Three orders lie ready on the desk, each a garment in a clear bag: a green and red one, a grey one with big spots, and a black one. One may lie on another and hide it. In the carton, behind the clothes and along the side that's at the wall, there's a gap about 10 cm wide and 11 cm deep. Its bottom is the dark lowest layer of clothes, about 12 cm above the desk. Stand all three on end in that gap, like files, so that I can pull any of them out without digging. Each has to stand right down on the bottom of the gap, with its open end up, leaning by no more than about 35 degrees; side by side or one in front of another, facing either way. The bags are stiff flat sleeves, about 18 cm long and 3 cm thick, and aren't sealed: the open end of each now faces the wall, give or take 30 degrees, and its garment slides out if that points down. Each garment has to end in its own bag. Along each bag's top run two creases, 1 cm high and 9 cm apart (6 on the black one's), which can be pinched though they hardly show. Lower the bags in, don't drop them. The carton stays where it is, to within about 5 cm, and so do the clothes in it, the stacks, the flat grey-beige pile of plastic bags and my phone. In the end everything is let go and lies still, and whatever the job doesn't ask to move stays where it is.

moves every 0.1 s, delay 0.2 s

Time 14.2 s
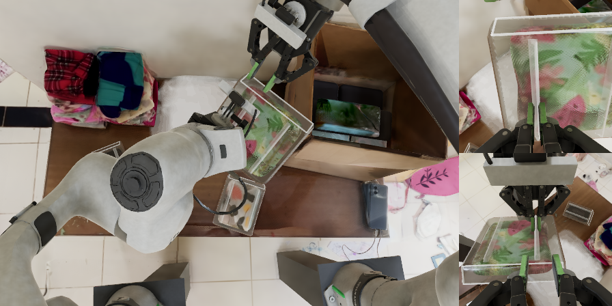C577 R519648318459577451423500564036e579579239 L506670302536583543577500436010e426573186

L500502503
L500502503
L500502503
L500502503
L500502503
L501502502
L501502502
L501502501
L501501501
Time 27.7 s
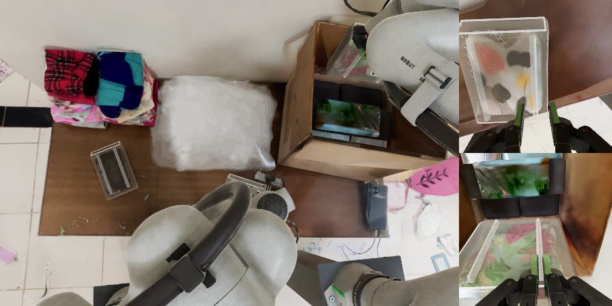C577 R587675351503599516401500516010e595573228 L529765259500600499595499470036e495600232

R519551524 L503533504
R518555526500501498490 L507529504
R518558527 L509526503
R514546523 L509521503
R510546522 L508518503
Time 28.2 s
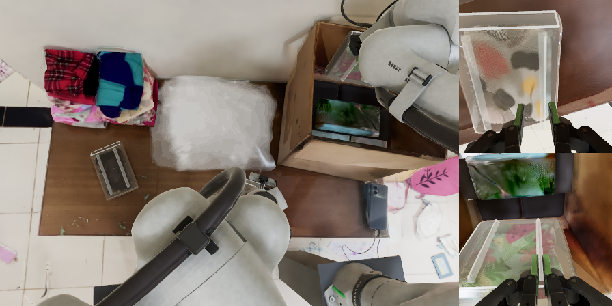C577 R591687354503598517402500518010e594575234 L526772259501600497596498471036e496605238

R508546521 L507516504
R508547521 L506515504
R508553520 L506515503
R508557519 L505514503
R506553518e512524540 L505514503
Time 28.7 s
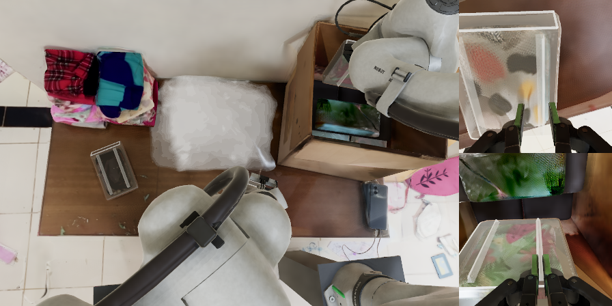C577 R594701357504598517402500519010e594579243 L527775259501600497596498470036e497607239

R505550517e515525538 L505513503500501499464
R506547516 L506513503500501499464
R507540516 L506512503500501499465
R505535514 L505510503500501499483
R503528513e516518523 L503507502500501499491
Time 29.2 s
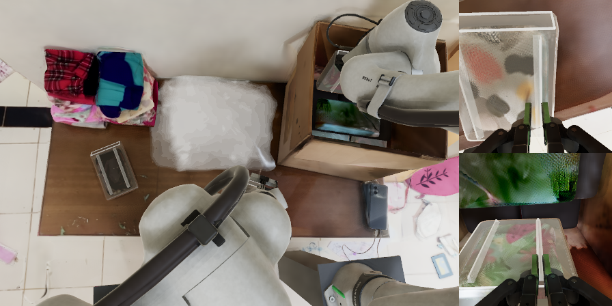C577 R594716358503599517401500516010e597584252 L527775259502600497595497470013e497608239

R503523513e518516520 L503506502500501500491
R504518512501503500526 L502500502500501500491
R506515512501502500526 L502495502
R505512512501502500526 L502481503
R503511511501502500516e515511512 L501466503
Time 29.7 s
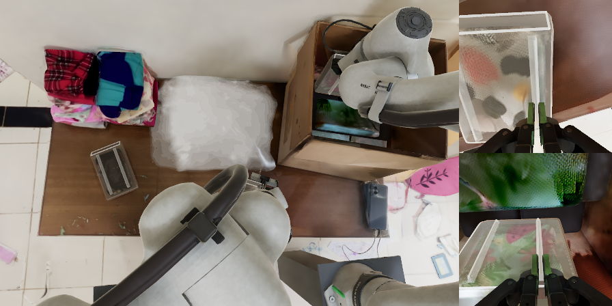C577 R594721359504599517401501516015e600587256 L528775259502600497595497470009e497608239

R502512510e516511512 L500466503
R502509506 L494456503500501500491
R503507503 L488450504501502500491
R503506502 L485453503
R502491495 L481447510503503500491
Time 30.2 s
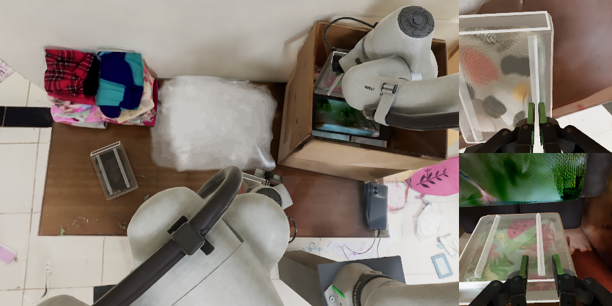C577 R594720360504598518401501516036e602586255 L530768262504600498595495469009e494603237

R501476488e508487480 L478443516504504500491
R501456480e504477464 L475439522506505499491
R503441473498503499500 L473436526507506498491
R502436469497504499500 L474434526508506497491
R497436467495505500500 L475434525508506497491
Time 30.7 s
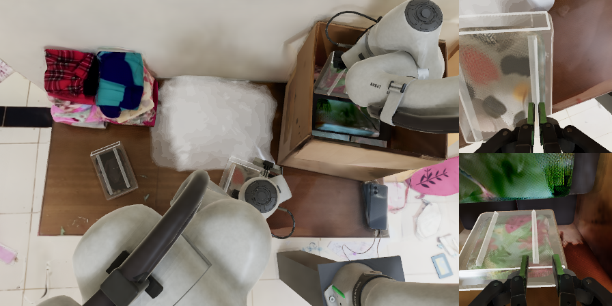C577 R593712359502598519401499516036e603583250 L526752270507600505593495465009e484591231

R486446467491507504500 L479434524508506497491
R479455469488509506500 L482435522508507497491
R474468474485511509500 L487438519508506497491
R472475482484512510500 L489442517508506497491
R475483490486512509500 L491452512506505498491
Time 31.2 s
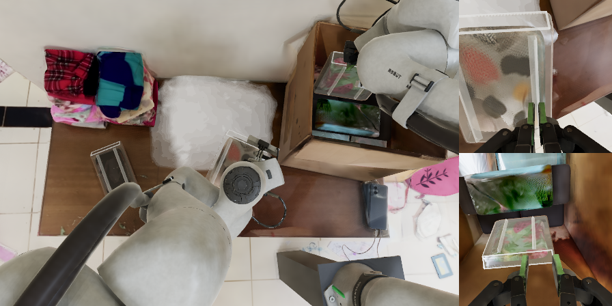C577 R588688348502599510403499523036e597575233 L521730283513598516590495457009e469579222

R470481491485514510500 L493450513507505497491
R464478489482515511500 L495446515507506497491
R458472487480516512500 L498439518509507496491
R454468487479516513500 L500434518509507496491
R452466487478516513500 L503432518509507495491
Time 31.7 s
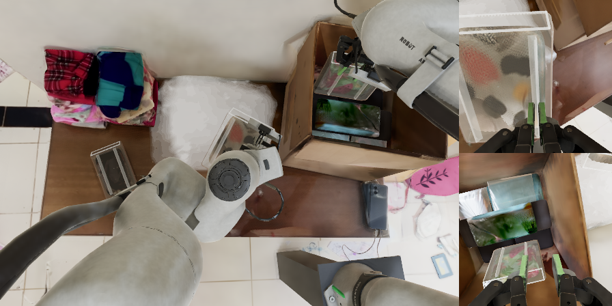C577 R576678338491599491407495536036e595574231 L520713291519595525586496450009e459574213

R451466488477515512500 L505431517509507495491
R450465488477515512500 L509431517510506495491
R449463488476514511500 L514431516509506494491
R450462488476513511500 L516435515509506495491
R451461488477512510500 L517438514508507495491
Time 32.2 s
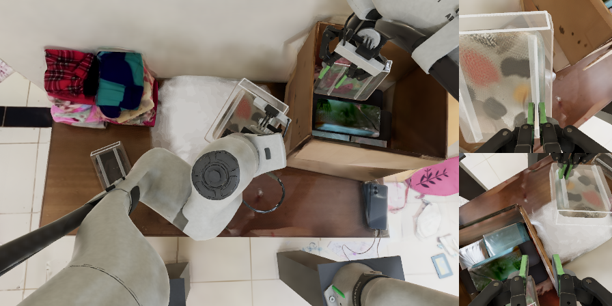C577 R558662327475592469415495552036e595574232 L522690300528589537581498442009e449571202

R462469494481510508500 L515451510506505496491
R472478500484509506500 L512463505503504497491
R485490506489507504500 L509477500501502498491
R492498511492505503500 L507485497
R497502513494504502500 L506490496
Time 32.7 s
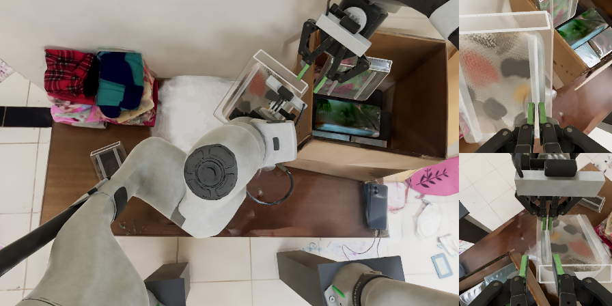C577 R542647318464581454420499560036e595575235 L526673306534583544577502437009e444570197

R498503513495504502500 L506491496
R498503513495504502500 L506491496
R498502513495504502500 L506491496
R498503512496503502500 L505491496
R499504510496502502500 L502493497
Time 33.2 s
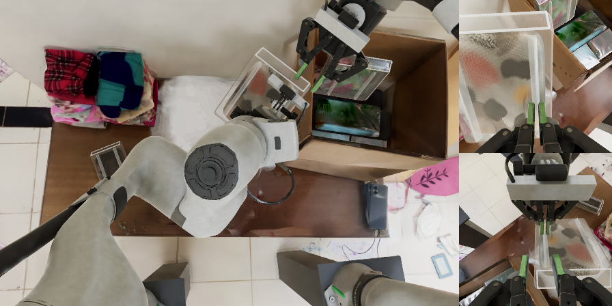C577 R541647318462579452422500562036e596576236 L527672306535583544577502436009e443570196

R499504506497501501500 L500496498
R500503502
hold
R500499498 L500502499
R500498497 L500502499
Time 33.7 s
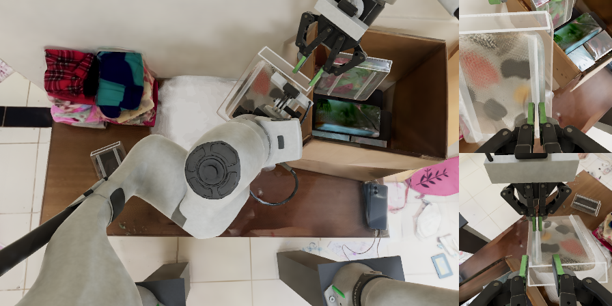C577 R541648321459576450423501564036e597578241 L528669305536583544577501436009e442570195

R501499497 L500502500
R502499497
R503500498
R503500498
R503500498
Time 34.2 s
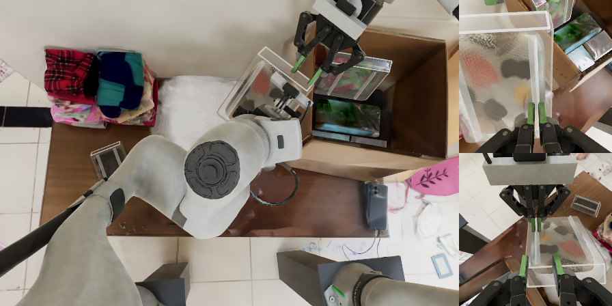C577 R540648321459576450423501564036e597578242 L528669305536583543577500436009e442570195

R503500498
R503500498
R503501498
R503502498
R503503498
R503503498
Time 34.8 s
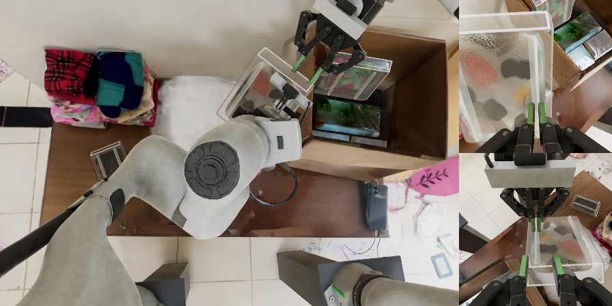C577 R540647321460577450423501564036e597578241 L527670305536583543577500436009e442570195

R502502499
R502501500
hold
hold
hold
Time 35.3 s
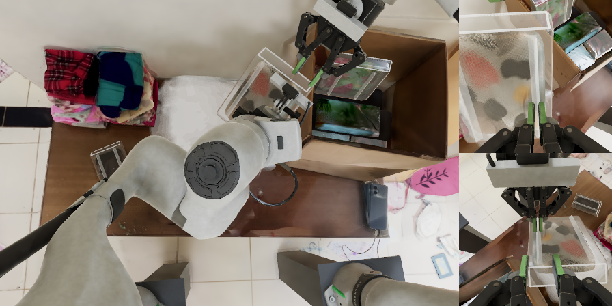C577 R541647321460577450423501564036e597578241 L527670305535583543577500436009e442570195

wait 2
R498507498
R496513495501499501500
R492523491
R489529489503499501500
R488527489503499502500
R487524491503499502500
R488519493502499502500
R488516495502499503500
